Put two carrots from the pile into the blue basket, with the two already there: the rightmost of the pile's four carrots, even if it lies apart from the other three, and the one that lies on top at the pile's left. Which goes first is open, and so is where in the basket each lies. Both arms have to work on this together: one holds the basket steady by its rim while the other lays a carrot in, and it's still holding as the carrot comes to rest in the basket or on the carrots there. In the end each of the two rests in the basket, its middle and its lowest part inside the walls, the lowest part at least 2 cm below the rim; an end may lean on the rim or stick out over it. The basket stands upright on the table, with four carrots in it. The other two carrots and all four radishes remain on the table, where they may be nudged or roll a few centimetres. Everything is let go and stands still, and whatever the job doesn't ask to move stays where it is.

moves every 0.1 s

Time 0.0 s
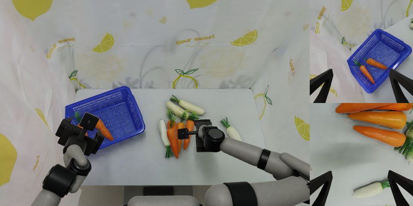C567 R550767317501600501499499600089e604680263 L441696313500561579585541468089e415668199

R499503505500493500500 L499514501494503503500
R495505509500486500500 L498526502488506505500
R497506512500484499494 L496535502484506507492
R495506510499483500494 L496533502485506507493
R495506510500483500493e495495507 L497534501485507507492
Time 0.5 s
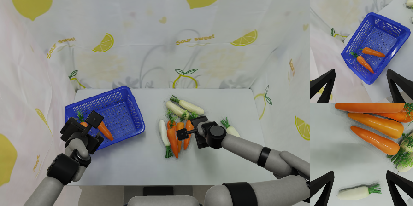C567 R549770322500600501476500597082e603680265 L440710314501576565578540452081e414661207

R497506511500483500500e494495507 L495534501485507507500
R495505514501483500494 L495534500485507507494
R495505515501483500500 L495534499484507507500
R495506512500483500494 L495534498484507506494
R496506512500483499500 L494533498485507506500
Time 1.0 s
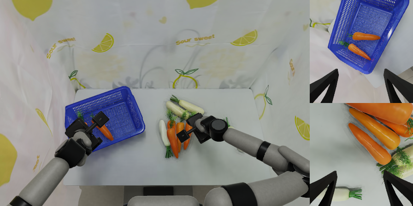C567 R547773328500600501448499586073e601680268 L436727314498591542567533433071e414653221

R496508510500483499494 L494533498485506507493
R495509510500483500500 L494533498485507507500
R496510509500483500494 L494533496484507507494
R497510510500484499500 L492533495484507507500
R496510509500484500494 L493532496485507507494
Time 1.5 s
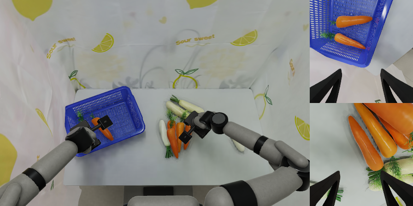C567 R546777332500600501426499567063e600684272 L432743313489598517555520419060e415649239

R495510509500483500500 L492533495485507506500
R495511509500483500494 L492533494485507506494
R495511509500483500500 L491532494485507506500
R495506506500490500500 L497519496491505504500
R495506505500491501500 L497516497492504503495
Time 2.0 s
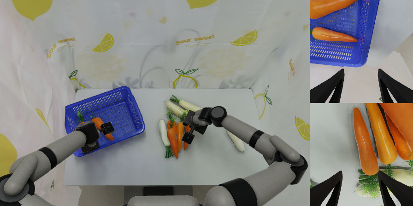C567 R545781336501600499411501547056e597688277 L428757310481598496546505411052e418651255

R495507506500489501500 L495517497491505504495e500510520
R497508506501490501500 L494519497491505504500e500512521
R495505503501494501500 L499512497495502502500
R495504502500495501493 L499508500496502502500
R497503504500494500493 L498507500496502502500
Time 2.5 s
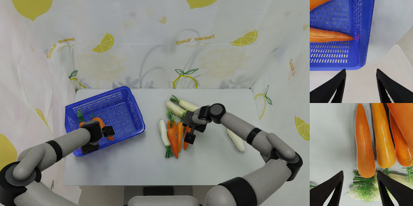C567 R544784337501600499406501535051e595690279 L426763309476596486541497409048e418654263

R497504504501494500500 L497508500496503502500
R496504503501495501500 L498508497496502501500
R496503502500496501500 L498506498497502501500
R497503502500497501500 L499505499497502501500e497507504
R497502502501496501500 L499505499497501501500e496508505
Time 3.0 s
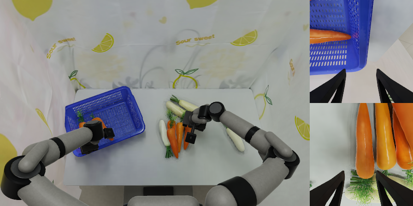C567 R544785338501600499404501529049e594691281 L424767308472594481538493408048e419656266

R497503502501496501500 L500505499498501501500
R497503502500497500500 L500504499498501501500
R497502502
R498501501
hold
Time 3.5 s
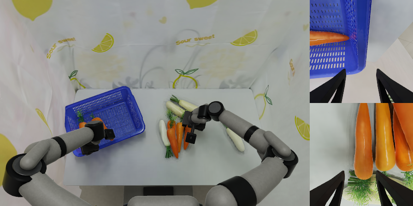C567 R544786338500600499403501526049e594692281 L424768308472594479537491408048e419658268

hold
R499511502 L497509499
R499522504 L494519497
R498528501500499501500 L493524496
R498526498 L495522497
R499519498 L496517499
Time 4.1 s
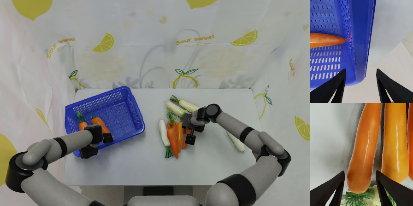C567 R545796339501600500403501525049e592698283 L421777305471593478538490408048e417663271

R500515499 L497513501
R499507501500499501472 L500506503501501499463
R497502501500499501472 L501502504501501500463
R497500501501500501483 L502499504502501500478
R498500501501500501485 L502499503501501500490
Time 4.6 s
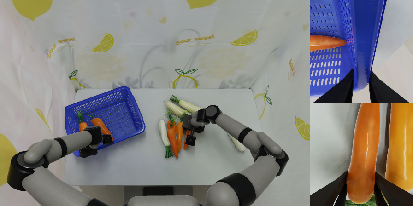C567 R545799339501600499403501524037e591700284 L420780305471593478538490408022e417664271

R498500500500500501485 L502500503501500499490
R498500500500500501485 L502500502501500499490e497502498
R498485500 L502499502
R499470500
R499474501 L501501496
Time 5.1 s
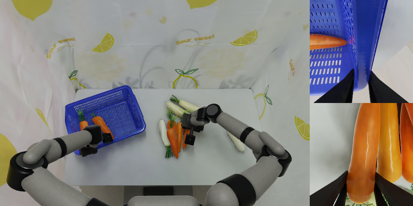C567 R543792340498600500403498524037e592697283 L420779307471594480537492407021e417665271

R503474502 L501501498
R502473498 L501501498
R500469500 L501501498
R501475500 L501501498
R501486498 L501501498
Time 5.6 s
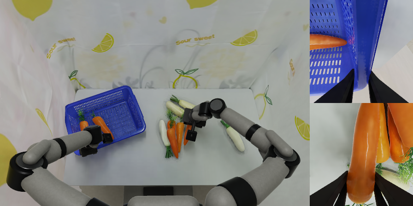C567 R543781340499600501403499525037e594689281 L420779306471594480537492407021e416665271

R498489498 L501501498
R496489497 L501501498
R495488498
R497490499
R498492499
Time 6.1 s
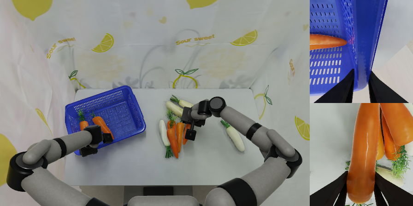C567 R541776340499600501403499524037e594687281 L420779306471594480537492407021e416665271

R498493499
R498493499
R498493499
R498493499 Le496503498
R499495499 Le496503498
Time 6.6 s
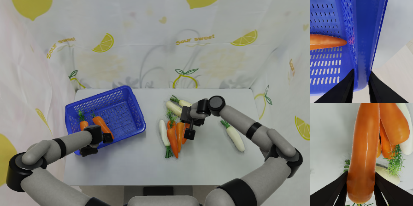C567 R540774340499600500403499524037e594686281 L420779306471593480537492408021e416665271

R500497499 L499501498
R500498498
R500498498
hold
hold
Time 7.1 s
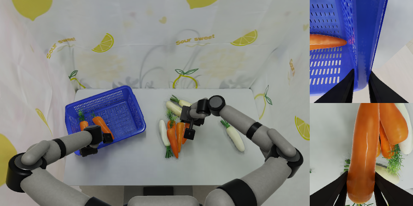C567 R540773340499600500403499524037e594686281 L420779306471594480537492408021e416665271

hold
hold
R489492502501497501490
R478485505502495503490
R469482507503493504490
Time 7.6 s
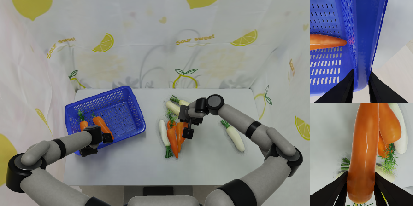C567 R536770341498600501402498521037e593685282 L420779306471594480537492407021e415665270

R465484507503492505490
R465488508502493505490
R464492509502493505490
R465496509502493504490
R466499510503493504490
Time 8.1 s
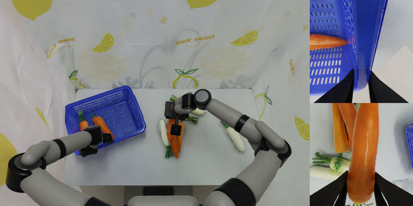C567 R518765344490599505401490509037e587688288 L420779306471594480537492407021e415666270

R466501510503493504490
R466502509502494505490
R464501509503493505490
R464501509503493505490
R463500509502493505490
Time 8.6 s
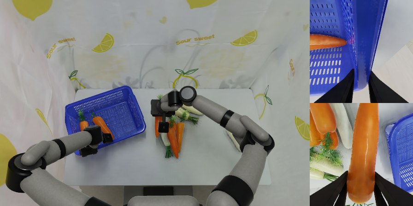C567 R502766348484598507401484498037e578693295 L420779306471594480537492407021e415666270

R463500509502493506490
R463500509503493506490
R463501508503494505490
R463500508502494505490
R463499508502493506490
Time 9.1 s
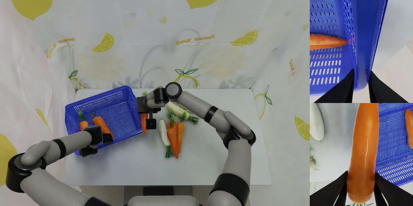C567 R485766353476597509404477486037e566698301 L420779306471594480537492407021e415666270

R463500508502493506490
R463501507502493505490
R462500507502493505490
R462499507502493506490
R463502506502495505490
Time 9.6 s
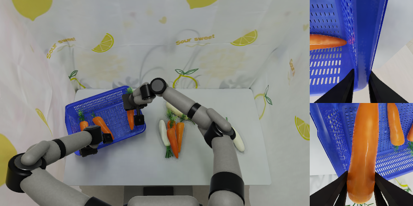C567 R470766357469594510407472475037e553701304 L420779306471594480537492407021e415666270

R464506504501496503490
R465512502500497502490
R467516501
R472524497
R477528495
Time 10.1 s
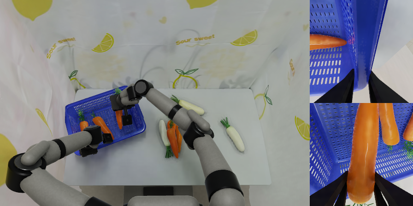C567 R454774360467594512408471472037e535705305 L420779306471594480537491407021e415666270

R483531494
R485532493
R486532493
R486531492
R487523493
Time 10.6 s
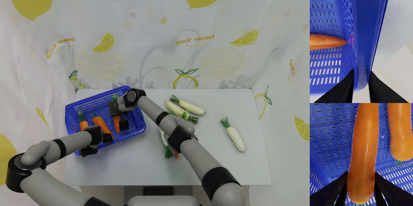C567 R450790359467594512408472472037e522708302 L420779306471594480537491407021e415666270

R488517491498499502490
R491508491498499502514
R495505492497499502513
R499502496498499501510
R499502496
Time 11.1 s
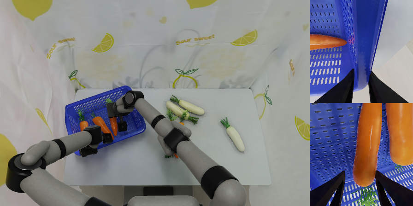C567 R448792358466593511409470473048e519710301 L420779306471594480537491407021e415666270

R498502495
R498502495
R504486498
R510470502
R521452515503502499500e542486511
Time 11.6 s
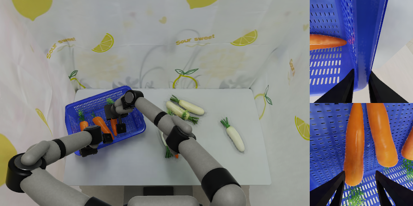C567 R447785355463593507411467470048e523705302 L420779306471594480537491407021e415666270

R528447518503503498500e551491511
R532463506
R534476501502501497500
R534485495502501497500
R535489493502502497500
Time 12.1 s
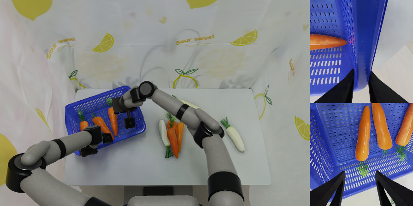C567 R459768354464593509410468471048e546702305 L420779306471594480537491407021e415666270

R537494490502502496500
R537498488502502494500
R536500488502502494500
R534499487502501495500
R535498487502501495500
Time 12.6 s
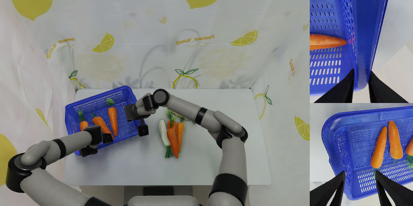C567 R475768345471595511408476471048e563698301 L420779306471594480537491408021e415666270

R535498488502502495500
R535498488502502495500
R535499487502502495500
R534499486502502494500
R534498486502502494500
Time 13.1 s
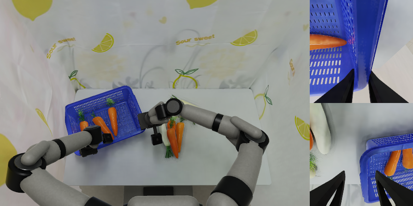C567 R490768337478597513406483472048e576693296 L420779306471594480537491408021e415666270

R533497487502501495500
R534497487502501495500
R534498487503502495500
R534498487503502495500
R535500489503501494500
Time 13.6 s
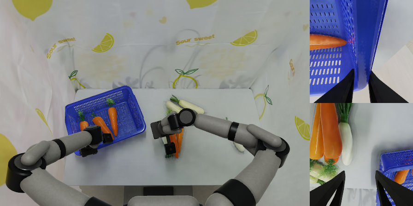C567 R507768327486598515404491472048e587686287 L420779306471594480537491408021e415666270

R535501490503501494500
R521500495503501497500
R515506498502501497500
R515511499503501497500
R514514495502500497500
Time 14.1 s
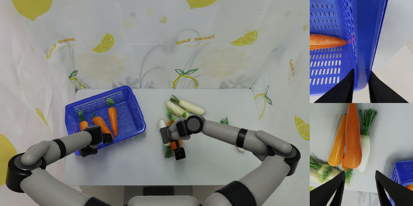C567 R517772323494598518404499473048e592684282 L420779306471594480537491408021e415666270

R509508498
R503506501
R502508503
R503510501
R504510502
